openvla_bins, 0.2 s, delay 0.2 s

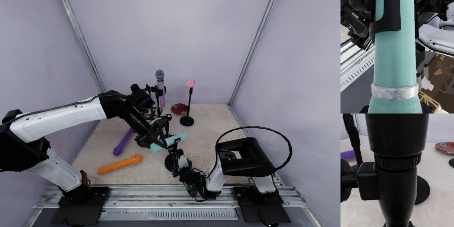R 25 229 632, -41 -51 75, 91 -28 31, 14. L -39 130 463, 64 74 19, 67 -42 -61, 44. Camera 662, 0 -76 -65

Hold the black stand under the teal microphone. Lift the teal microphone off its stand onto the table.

128 127 128 128 128 128 0 113 130 110 128 128 128 0
